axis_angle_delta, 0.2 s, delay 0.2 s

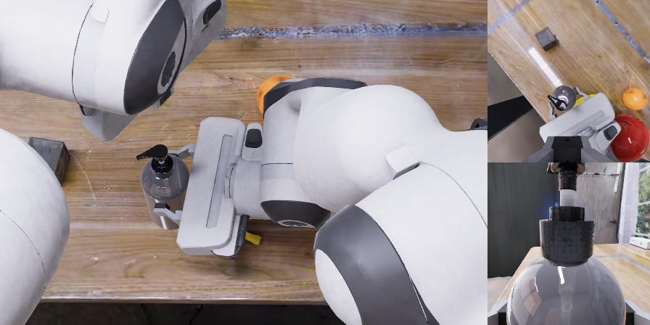R 438 116 118, 16 96 -25, 99 -16 -1, 67. L 452 105 353, -2 2 -100, 77 -64 -3, 0. Camera 9 11 1140, 41 0 -91, -1 -100 0

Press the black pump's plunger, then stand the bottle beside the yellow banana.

right position: 0.0 0.0 -1.6; rotation: -0.42 -0.49 -0.77 0.9; gripper: 2.7
left position: -0.3 0.3 -0.1; rotation: -0.67 -0.69 -0.29 1.5
